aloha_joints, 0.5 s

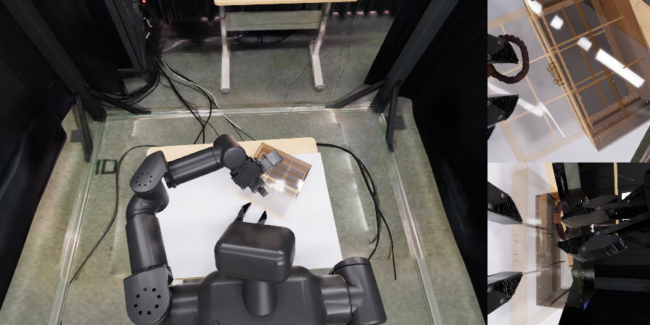R joints 3 -1 57 -91 -6 -5 -88, 359 -36 67, 83 -51 -21, -53 -85 -1, 32. L joints -86 18 -88 -87 116 68 35, 421 -52 119, 14 -25 -96, -84 -53 1, 7. Camera -22 34 1206, 46 -2 -89, -5 -100 0
[-1.507, 0.308, -1.543, -1.522, 2.019, 1.192, 0.608, 0.08, 0.052, -0.011, 1.000, -1.590, -0.104, -0.080, -1.543, 0.39]

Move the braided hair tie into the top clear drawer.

[-1.591, 0.383, -1.498, -1.496, 1.907, 1.290, 0.424, 0.00, 0.031, -0.024, 0.970, -1.600, -0.133, -0.066, -1.516, 0.00]
